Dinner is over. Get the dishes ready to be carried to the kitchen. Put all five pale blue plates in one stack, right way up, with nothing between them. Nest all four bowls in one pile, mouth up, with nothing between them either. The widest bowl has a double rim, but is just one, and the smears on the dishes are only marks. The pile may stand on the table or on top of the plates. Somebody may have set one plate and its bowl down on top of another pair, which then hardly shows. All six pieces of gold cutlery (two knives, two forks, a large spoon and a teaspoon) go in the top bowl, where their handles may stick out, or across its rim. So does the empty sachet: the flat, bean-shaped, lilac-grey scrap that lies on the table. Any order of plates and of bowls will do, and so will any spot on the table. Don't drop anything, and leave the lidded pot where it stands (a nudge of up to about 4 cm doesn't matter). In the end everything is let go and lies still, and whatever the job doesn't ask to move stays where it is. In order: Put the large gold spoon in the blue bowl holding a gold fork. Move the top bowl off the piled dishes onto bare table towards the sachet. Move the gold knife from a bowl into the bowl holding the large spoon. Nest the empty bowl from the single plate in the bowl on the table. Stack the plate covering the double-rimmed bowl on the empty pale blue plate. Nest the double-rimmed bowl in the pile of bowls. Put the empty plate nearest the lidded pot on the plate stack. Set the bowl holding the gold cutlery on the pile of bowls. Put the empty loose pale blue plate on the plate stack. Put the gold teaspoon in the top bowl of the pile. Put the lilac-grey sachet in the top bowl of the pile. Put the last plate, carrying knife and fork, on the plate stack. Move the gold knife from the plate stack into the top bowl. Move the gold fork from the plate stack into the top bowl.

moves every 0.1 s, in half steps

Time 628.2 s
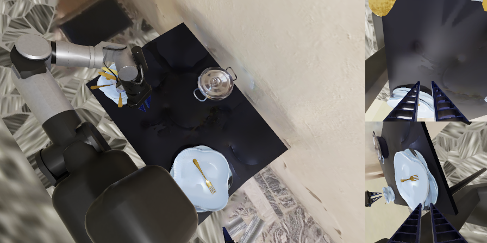C575 R542743204486566574512575435018e497688129 L462743324509596473557517580024e399642330

L544502454501510499500
L543502452501508499500
L547504448501510499500
L550504442501512499500
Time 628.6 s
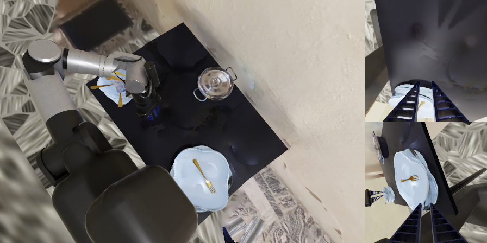C575 R542743204486566574512575435018e497688129 L471744314508596474562515577024e403652332

L534502463501508499500
L534502463501506499500
L543506455503508500500e538562506
L552504441501512499500e549570503
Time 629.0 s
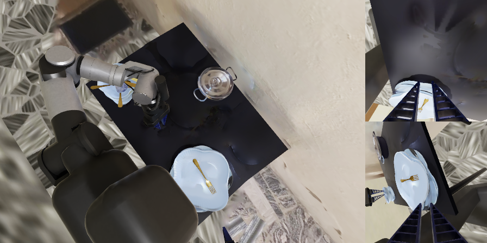C575 R542743204486566574512575435018e497688129 L479745305506597475566514573024e409662334

L535502462501506499500
L534504463501506499500
L541506453503508500500
L550504442501512499500
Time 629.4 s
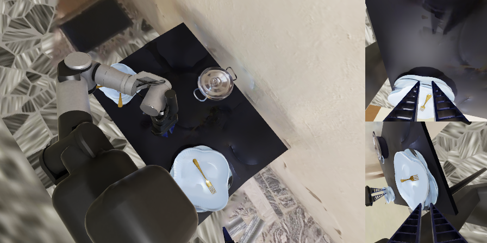C575 R542743204486566574512575435018e497688129 L487746296506597477570513570024e419672334

L534504463501508499500
L532504464501506501500
L543508455501508501500
L540504460501508499500
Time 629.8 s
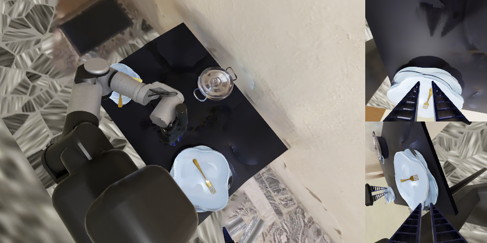C575 R542743204486566574512575435018e497688129 L495747288504597477574512566024e431679332

L537506463503506500500
L543508455503508500500
L547508448503510500500
L546510449504508502500
